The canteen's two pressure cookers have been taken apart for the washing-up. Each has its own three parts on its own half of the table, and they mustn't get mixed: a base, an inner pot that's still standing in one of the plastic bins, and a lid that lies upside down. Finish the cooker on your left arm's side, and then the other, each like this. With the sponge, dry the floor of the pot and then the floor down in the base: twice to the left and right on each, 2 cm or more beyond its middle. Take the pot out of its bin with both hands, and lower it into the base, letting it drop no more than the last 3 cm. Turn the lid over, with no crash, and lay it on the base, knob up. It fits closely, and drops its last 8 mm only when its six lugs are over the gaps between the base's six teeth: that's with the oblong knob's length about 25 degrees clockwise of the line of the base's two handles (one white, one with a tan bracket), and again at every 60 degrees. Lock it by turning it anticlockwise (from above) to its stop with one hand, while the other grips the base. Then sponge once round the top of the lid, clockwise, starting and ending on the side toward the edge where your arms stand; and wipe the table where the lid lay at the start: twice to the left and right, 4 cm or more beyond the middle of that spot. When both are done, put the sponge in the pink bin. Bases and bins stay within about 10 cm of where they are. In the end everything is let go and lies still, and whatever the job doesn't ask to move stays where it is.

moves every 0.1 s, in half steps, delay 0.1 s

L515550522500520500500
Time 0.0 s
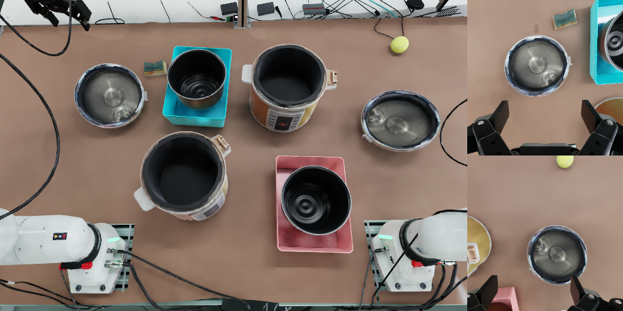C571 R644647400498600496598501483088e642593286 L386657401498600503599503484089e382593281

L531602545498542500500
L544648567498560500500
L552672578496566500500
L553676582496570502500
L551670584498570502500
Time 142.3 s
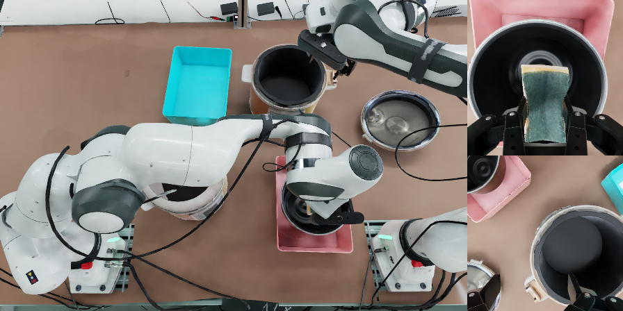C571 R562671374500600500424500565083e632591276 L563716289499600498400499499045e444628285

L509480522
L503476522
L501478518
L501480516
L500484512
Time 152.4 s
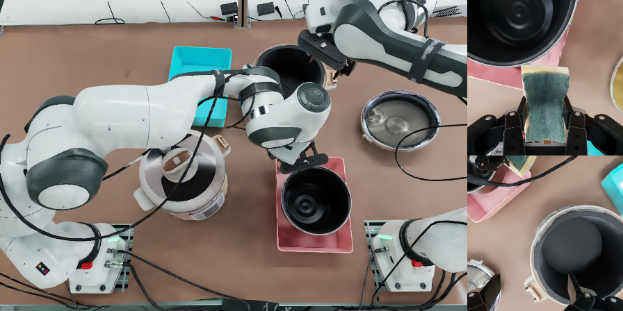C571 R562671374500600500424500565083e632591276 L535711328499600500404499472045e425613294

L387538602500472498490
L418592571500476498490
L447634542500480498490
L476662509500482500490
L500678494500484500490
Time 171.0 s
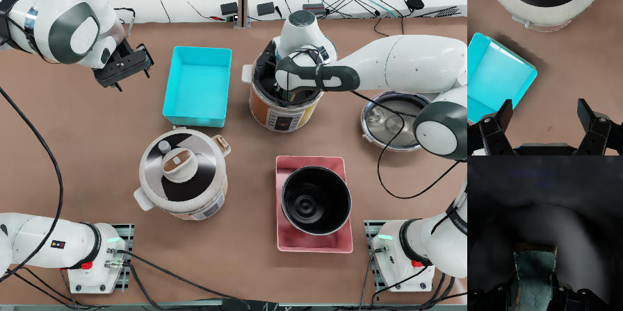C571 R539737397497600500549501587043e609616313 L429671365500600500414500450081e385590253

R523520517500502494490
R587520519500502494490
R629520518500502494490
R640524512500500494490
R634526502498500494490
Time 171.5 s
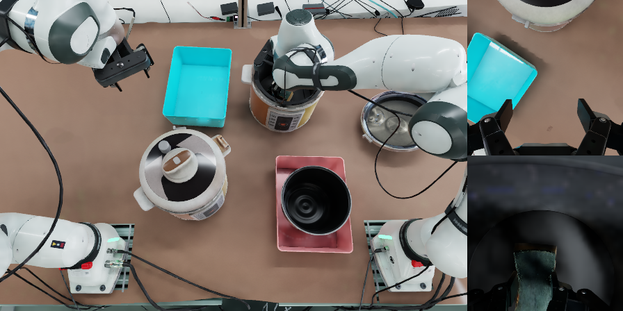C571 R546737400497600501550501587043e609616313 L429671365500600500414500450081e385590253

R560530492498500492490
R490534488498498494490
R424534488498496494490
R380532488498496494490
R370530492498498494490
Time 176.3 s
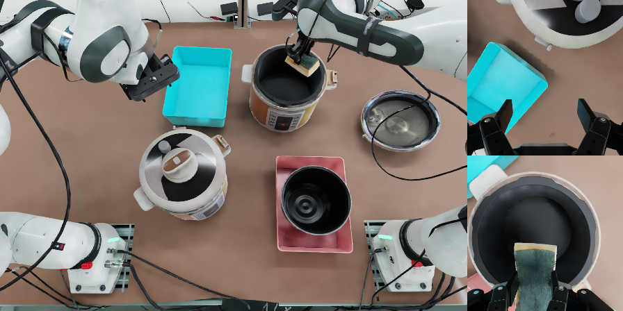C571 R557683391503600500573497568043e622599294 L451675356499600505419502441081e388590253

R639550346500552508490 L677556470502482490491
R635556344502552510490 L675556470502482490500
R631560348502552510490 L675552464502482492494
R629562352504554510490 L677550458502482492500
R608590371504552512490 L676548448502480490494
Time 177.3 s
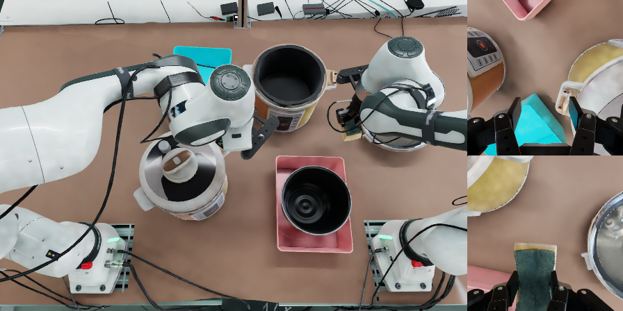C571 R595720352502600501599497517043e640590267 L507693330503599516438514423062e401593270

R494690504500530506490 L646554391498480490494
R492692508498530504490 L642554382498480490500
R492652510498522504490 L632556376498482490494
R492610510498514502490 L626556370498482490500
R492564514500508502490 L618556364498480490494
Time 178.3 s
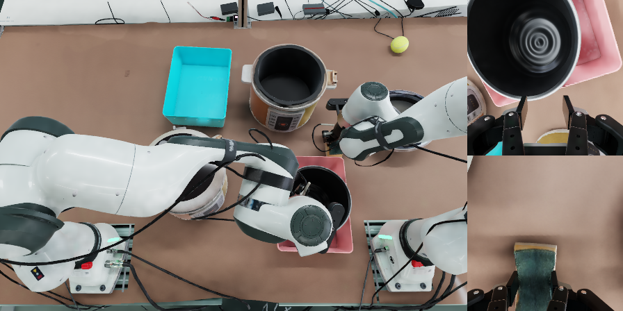C571 R595755351501600499600499501043e627596293 L545709277509597524461526412047e425605275

R496502512504502504532 L579552406500484498500
R498504510502500502532 L556540452498490502500
R500504506502500502532 L534528493498494502500
R500504504500500500524 L524518515
R500502502500500500512 L518516515
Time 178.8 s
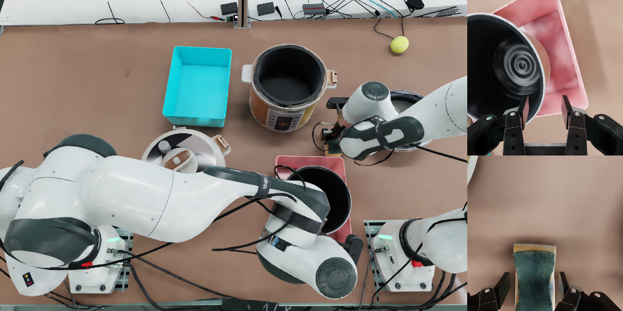C571 R595756353500600500600500501075e628596293 L553713265510596525467527410045e435612273

L514516506
L512518500
L510516496
L508510494
L504504496
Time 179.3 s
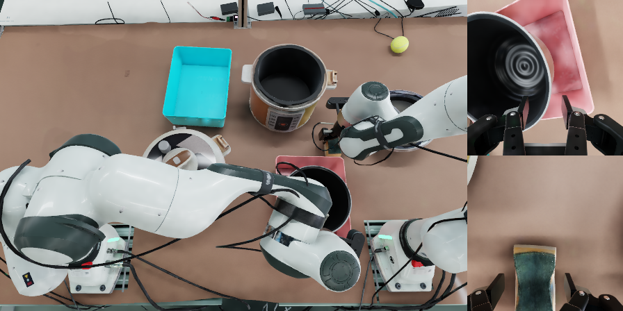C571 R595756353500600500600500501075e628597294 L554716266509597524468526409045e436613273

hold
L498494500
R500452498 L496494502
R500404498 L496496502
R498356490500472500500 L496496502
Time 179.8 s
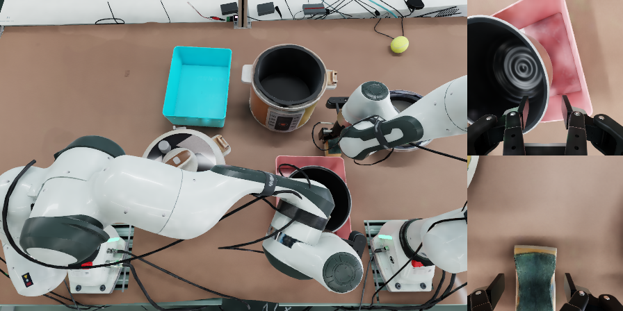C571 R594754354500600500600500501075e629595289 L555716265509597524467526409045e437614273

R497318480500442500500 L496496502
R482316443500418502492 L496496502
R465332411500408504492 L496496502
R444364372498406506484 L496496502
R429394346498406506491 L496496502
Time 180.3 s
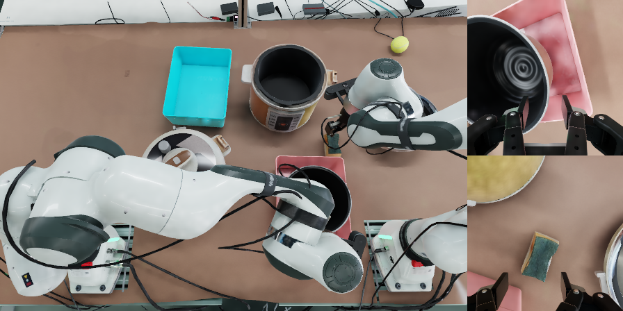C571 R590725349503600501589497545067e638590268 L555716265509597524467526409045e437614273

R425412334496406506483 L496496502
R425418334496408506491 L496496502
R435458350496408508486 L496498502
R442494366494410508494 L496498502
R467512403494436508495 L496500502
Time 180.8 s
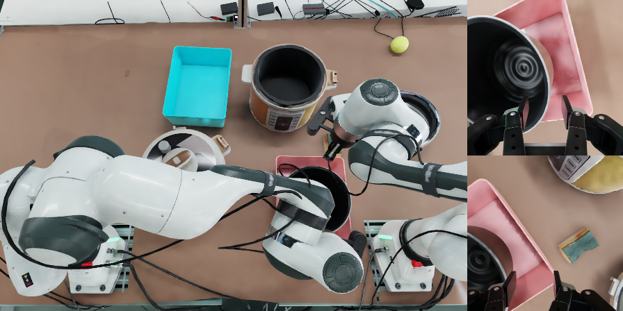C571 R576714325503600503548496587044e648590251 L555715265509597524468526409045e437614273

R484514435492464506500 L494502500
R493504464494484508500 L494502500
R493498476494492510500 L496502500
R493496478494494510500
R493496478494494510500
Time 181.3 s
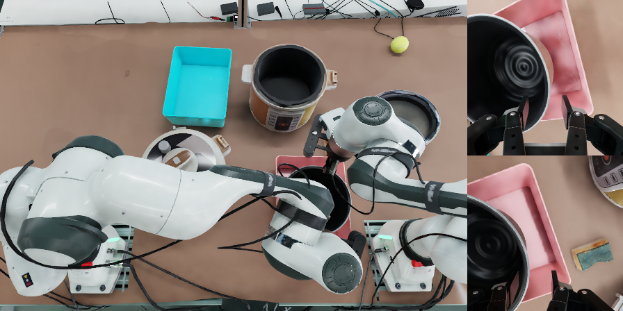C571 R574716320503600502536497593044e650590250 L554715266508597525467526409045e437614273

R495494480496496508500
R499494484498498506500
R500494488
R500496494
hold
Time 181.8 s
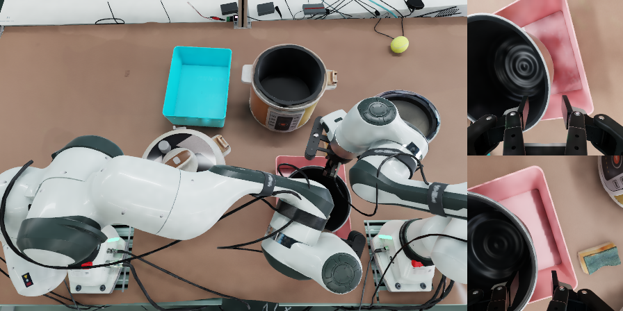C571 R574716317500600500534500594044e652591249 L554715266508597525467526409045e437614273

hold
hold
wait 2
R498528502 L504528506
R498556502 L506554512
R498568502 L508564514
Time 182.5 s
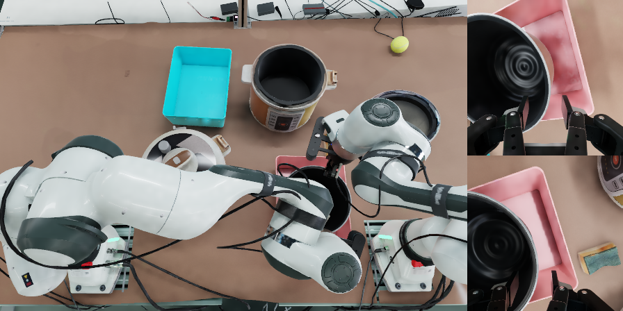C571 R574717317499600501534499594044e652591249 L554717267509597525467526409045e437614273

R498574500 L510568512
R496560500 L514556504
R494546502 L518544499
R492528502 L518530495
R492518504 L518518495
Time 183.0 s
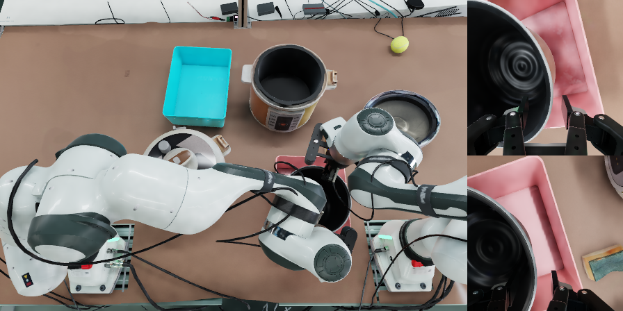C571 R574725317499600501534500594044e649590252 L553725269508597524466526409045e438616275

R494512504498500498460 L518514495500498498460
R494510504498500498460 L516512495500498498460
R494510504498500498460 L516512495500498498460
R494510504498500496474 L516512495500498498473
R494510504498500496488 L516512495500498500488
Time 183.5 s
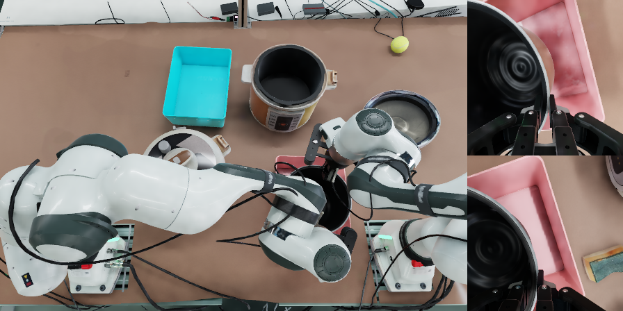C571 R574726317498600501534500594012e648590253 L554725269509597524465526410013e438616275

R496510502498500496487 L512512496498496500488
R498510502498500496487 L510510498498496500488
R500510500 L506510500
R500510500 L504510500
R500510500 L504510500
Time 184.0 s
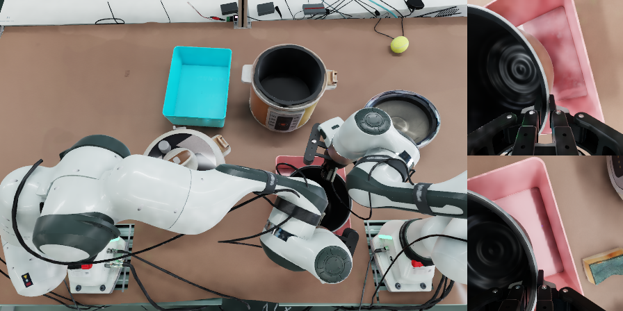C571 R573725317498600501533500594012e647589254 L555725268509597524466526409012e439617275

R500510500 L502510502
R502492500 L502490502
R502472500 L500470502
R502434500 L500432502
R500396500 L500394504
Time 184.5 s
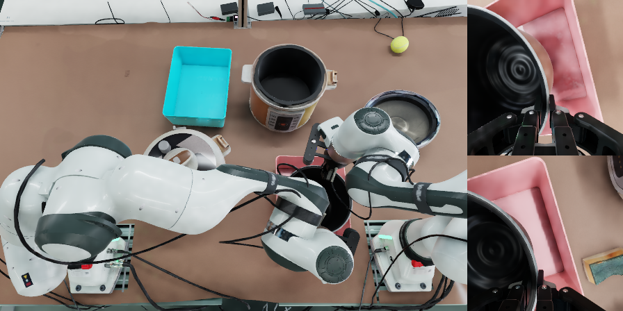C571 R573725317500600499533501595012e648590253 L556725268509597524467526409012e439617275

R500364502 L498360506
R504344504504504502490 L494338510
R506336512506504504490 L489328520
R507338520508506504490 L485328530500506500490
R505348538506508504490 L480340549500508500490
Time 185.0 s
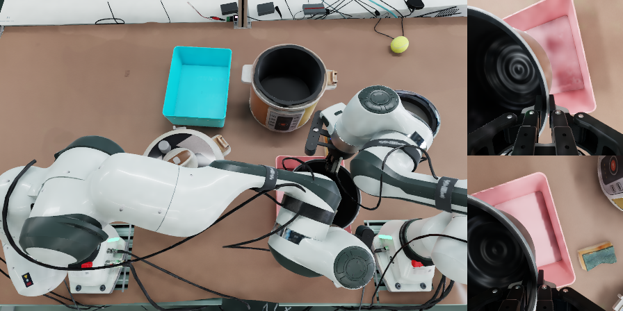C571 R572704318501600498533502594013e654591247 L557704268507597524469525408012e436613273

R504360554506508502490 L476350567500510498490
R504374574506510500490 L473364585500512498490
R501382584504510500490 L469372597498512498490
R497390590502510498490 L467378603498512498490
R493396592500510498490 L463380605500512498490
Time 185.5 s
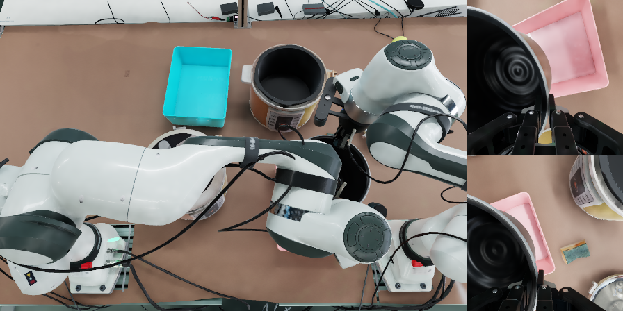C571 R572683331498600501537500593013e654591247 L554684282508597524464525410012e429608274

R491400594498510496490 L461384607500512498490
R489404594498510496490 L461386607500512498490
R489412598498510494490 L458396613500512498490
R489420602498512494490 L458404617500512498490
R489438610498512494490 L458422625500512496490
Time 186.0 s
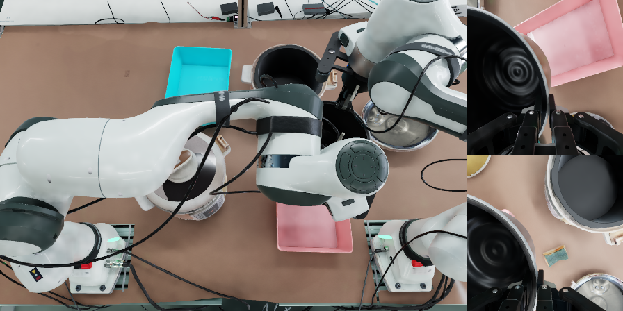C571 R571669350497600501542500591013e646589257 L550670302509597523459525412012e424605278

R488452614498512494490 L458436629500512496490
R488466616498512494490 L458450633500512496490
R490472618498512494490 L460458633502512496490
R494474618498512494490 L464460633502512494490
R496476616498512492490 L466460633502512494490
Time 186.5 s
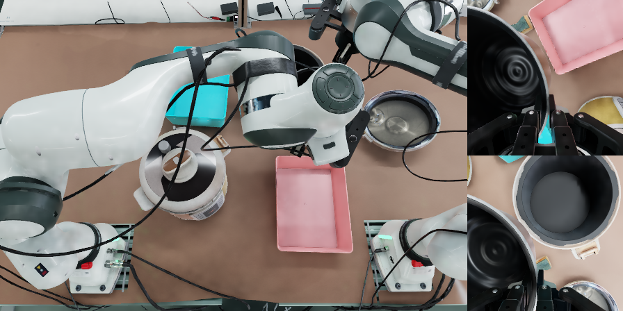C571 R567666373497600501548501588013e636590273 L543667327509597522453524415012e420604284

R498476616498512492490 L470460631500512494490
R500476616496510492490 L472462633500512494490
R503478610496510492490 L476462625500512494490
R505478602496508492490 L480462617500510492490
R505478594496508494490 L483462608500510492490
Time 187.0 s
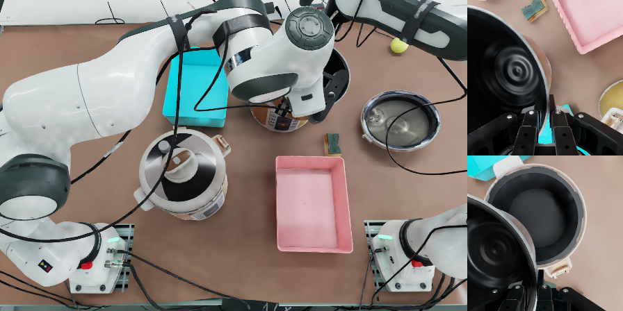C571 R564666396498600501554500584012e625596291 L537667351510597522448524418012e419607290

R505476588496508494490 L485460602500510492490
R505474582496506496490 L487458594500508492490
R504472578496506496490 L487458588500506494490
R504472566496504496490 L490456574500506494490
R502472556 L490456564500504494490
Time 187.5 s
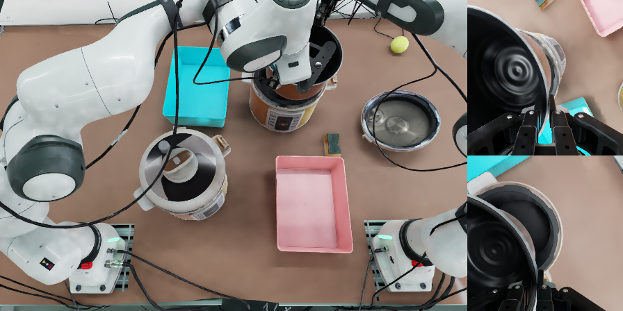C571 R563667412499600501556499583012e618606306 L534668369512597521446524420012e420612297

R502472548 L490456556500504496490
R503472544 L490456552
R505472530 L493456536
R507470516 L495456522502504496490
R510470504 L498456510504504496490
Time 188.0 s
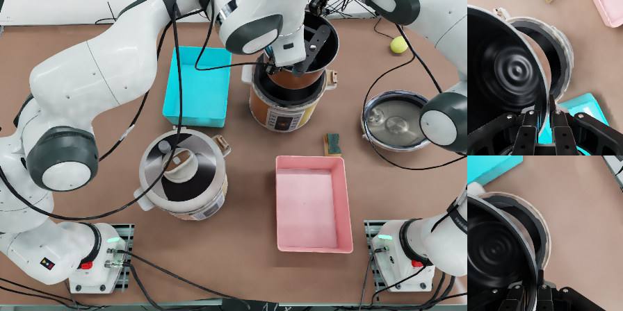C571 R561667421500600500556500583012e614615315 L533668377512597520446523419012e422616301

R510468496 L498454504504504496490
R512466492 L498454500504504496490
R512466492 L498454500504504496490
R510472492 L498458498504504496490
R506482492 L496468498
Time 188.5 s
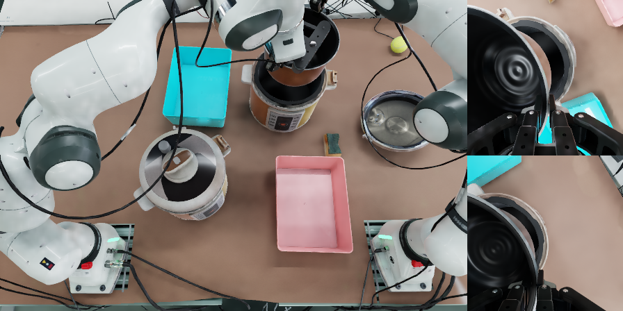C571 R562664421500600501556499583012e613617317 L533665378514597521445525420012e422616301

R502494492 L494480496
R500504494 L494490498
R500508496 L494498500
R500508498 L494502500
R502508498 L496502500
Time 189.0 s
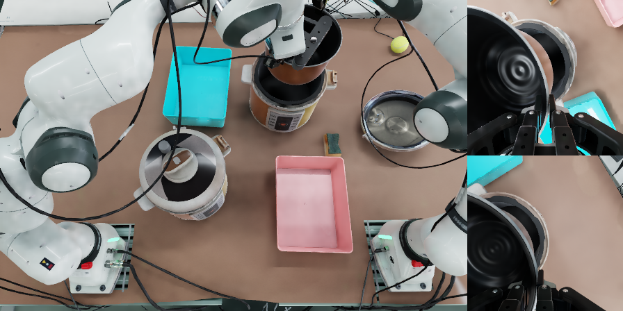C571 R563662420500600500556500583012e613617317 L533662378515597521445526421012e422615300

R502506498 L496502500
R502504500
hold
hold
hold
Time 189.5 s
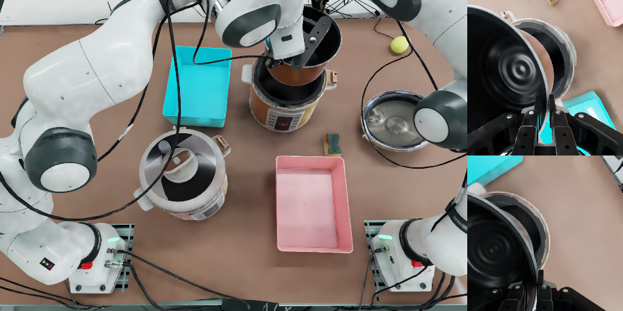C571 R562663420500600499557501582012e613617317 L533662377515597521444526421012e422615300

hold
hold
hold
R500518500 L498520498
R498536496 L496542494
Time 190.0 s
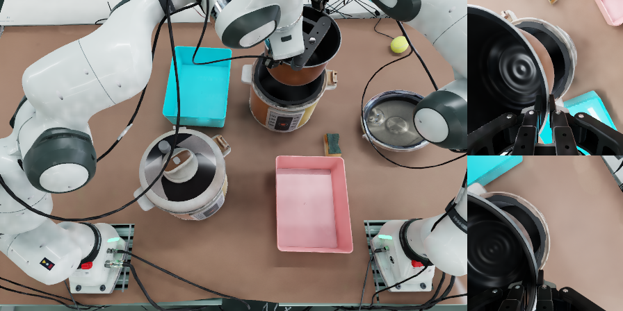C571 R562664420500600499557501582012e613617317 L532663378515597521444526421012e421614300

R496552494502500496490 L496558492498500498490
R496558490 L496566488
R498558488 L498566486
R500554488 L500562486498498496490
R502558488 L503566484
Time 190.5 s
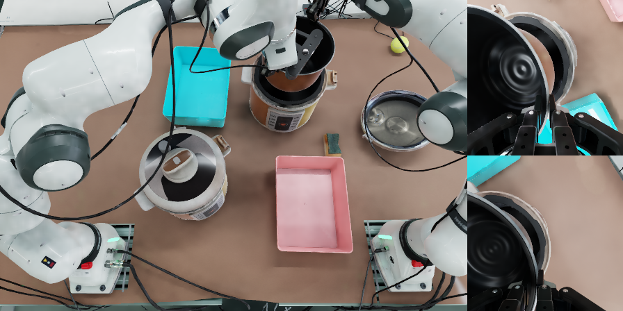C571 R561676421500600499557501582012e614615315 L531675378515597521444526421012e419613300

R504562488 L504572486
R504570490 L504580486
R504576492 L504586488
R504578494 L506590490
R506580494 L506592490
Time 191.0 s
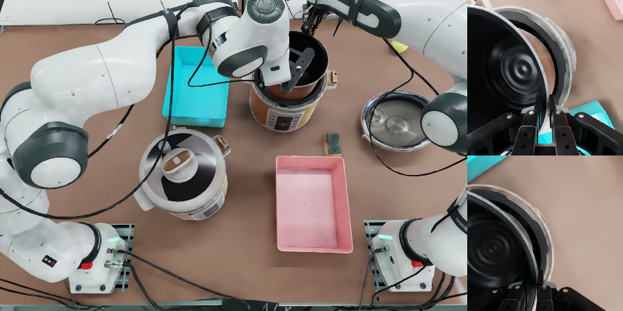C571 R561692420500600498557501582012e614614314 L531690377517596521445527421012e417612301

R508570496 L510582492
R510560498 L512574494
R510544502 L512560496
R508532502 L512550498
R508518504 L512534496
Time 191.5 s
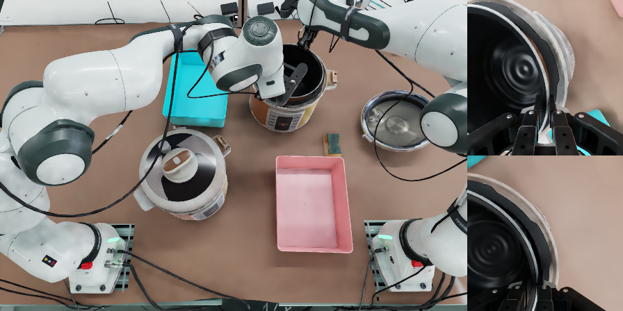C571 R561704419500600499558501582013e614614314 L530702377518596521445527421012e417613302

R506506504 L512524496
R506500504502498496518 L510518496500498504519
R504496504502498496518 L510516496500498504519
R504496504502498496518 L510516496500498504519
R504496504502498496509 L512518492500500504510
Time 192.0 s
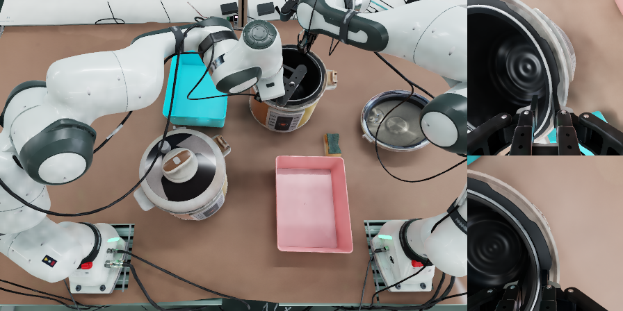C571 R562706418501600499558500581031e614614314 L530702378517596522447528420031e418614303

R502494506 L512518488
R500494504 L514518486496504504500
R498494504 L514516490
R496494502 L512510496
R496494502 L508504500
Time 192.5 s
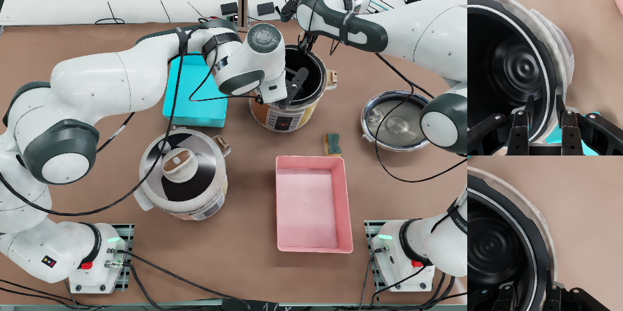C571 R562706419502600500557499582030e614614314 L531705376516596521446526420031e419615303

R496494502
R498496502
R500464500 L492462492
R500432500 L485430484
R500422498 L481422481
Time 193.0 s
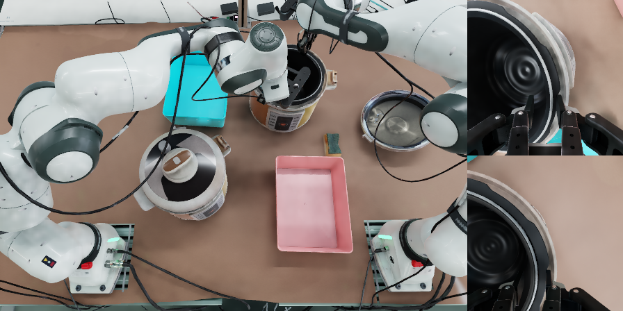C571 R562702419502600500557498582030e614614314 L533703376516596521446526420031e419616304

R500428498 L475424479
R500458498 L475448481
R502486500 L477472483
L480490485
R502508500 L482498485
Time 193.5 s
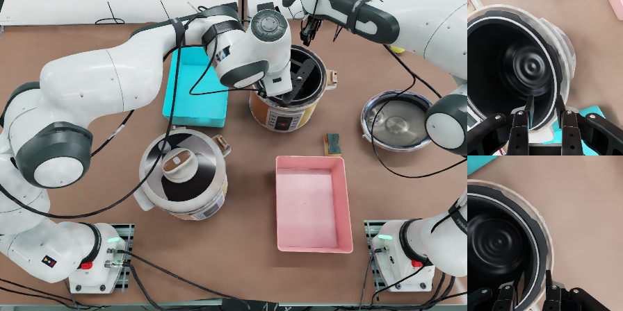C571 R562692419502600501557498582030e615612313 L532694376515596523446528421031e418613301

R500508500 L482498485
R500508500 L482498487
R500508500 L484496489
R500508502 L488494492
R498508502 L494494494
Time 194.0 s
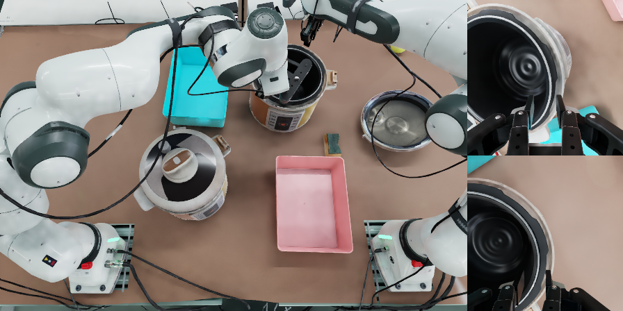C571 R562692419502600500557498582030e615613313 L530694374515597520445525420031e417612301

R498506502 L500496498
R498504502
R498500504 L506502504
R498498504 L506504504
R498498504 L506504504
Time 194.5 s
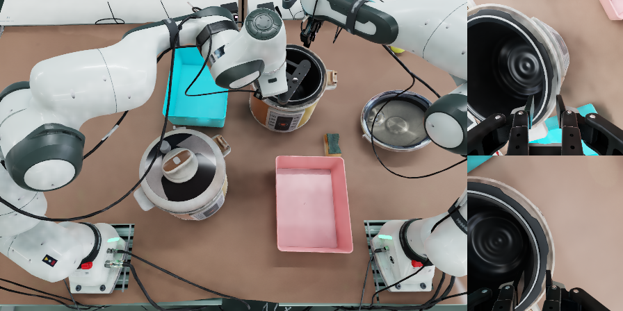C571 R562693419502600500557499582030e614613313 L529693374515597521445526421031e416611300

R498498504 L504502504
R498498504 L504502502
L504502502
L504502502
L504502502
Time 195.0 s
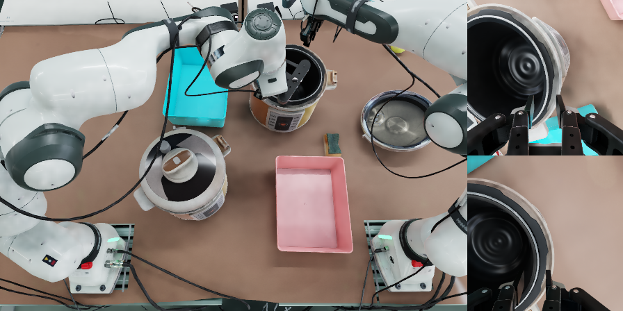C571 R562693419502600500557499582030e614613313 L529693374516597521445526421031e416611300

L504502502
L504502502
L504502502
L504502502
L504512510500500498484
L503522518500500498485
L501530524500500500470
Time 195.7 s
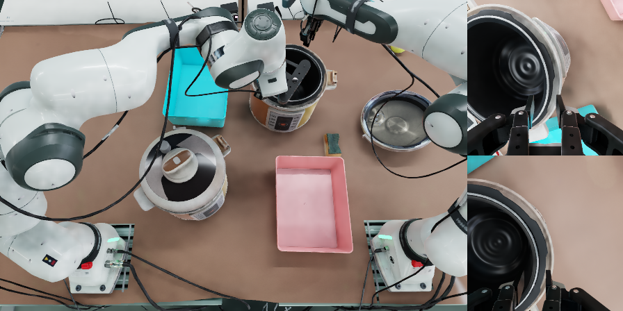C571 R562693419502600500557499582030e614613313 L530694374516596521445526421016e416611300

L497536530500500500484
L499540524502500500485
L501544518
L502542512
L500538508
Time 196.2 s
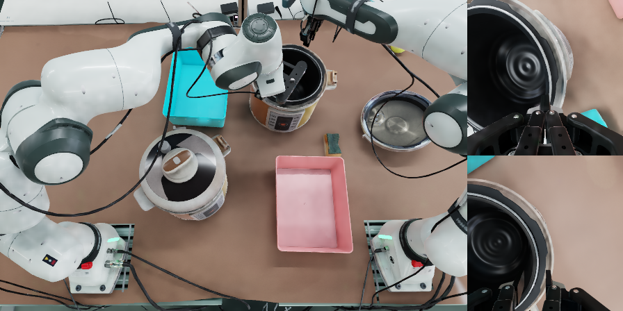C571 R562693419502600500557499582030e614613313 L530701377517597519447526419000e417614303

L498532508506502504500
L498528510506502504500
L498522510506502504500
L498522510506502504500
L498522510506502504500
L498522510506502504500
L498522510506502504500
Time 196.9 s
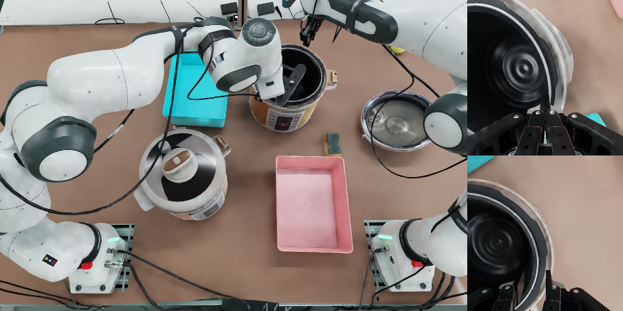C571 R562693419502600500557499582030e614613313 L530704377518597519446526420000e417615304

L498522508504502504500
L498518502
L496516500
L496516498
L496516498
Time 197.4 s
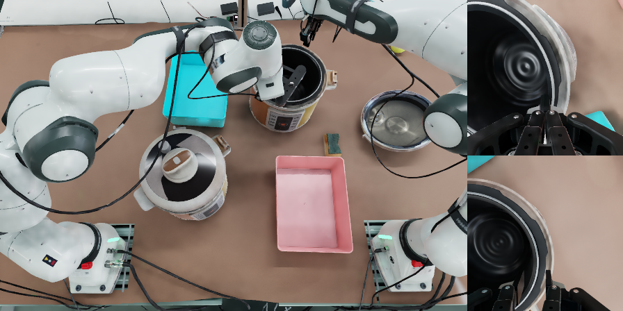C571 R562693419502600500557499582030e614613313 L530704379517596521445528421000e418615304

L496516498
L496516498
L496516498
L496516498
L496516498
L496516498
L496516498
L496522502
L496528504
L496528504
L496528502
L496528500
L496528500
L496528500
L496528500
L496528500
L496528500
L496528500
L496528500
L496528500
L496528500
L496528500
L494504496
L492482492
L492448492498498504514
L492416492498498504508
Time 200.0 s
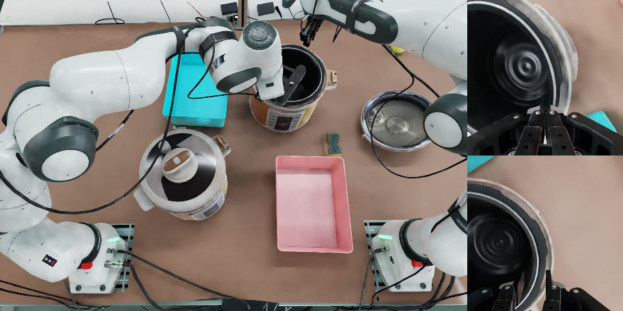C571 R562693419502600500557499582030e615612313 L530704379517596522445528421001e418615303

R549506480498510506500 L511412474516498499514
R599512461496520510500 L530416453534500493500
R644518443493530516505 L540432433550500492511
R668518427493536518505 L537448419558500490505
R675516413495536518507 L529454419560498490510
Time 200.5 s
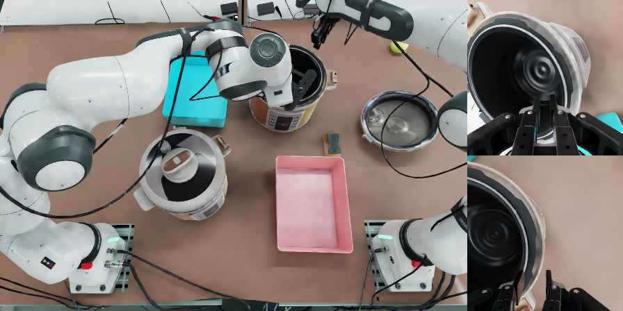C571 R578695417498600496566504575035e622607309 L539697374522589541445546430020e420612298

R671518407495536518500 L520452427560496488506
R663520405495536518505 L520446435560496488511
R659522409495536518500 L522442439560496486506
R657522413495536518505 L526440443560496486511
R655522417495536518500 L526440447560494486505
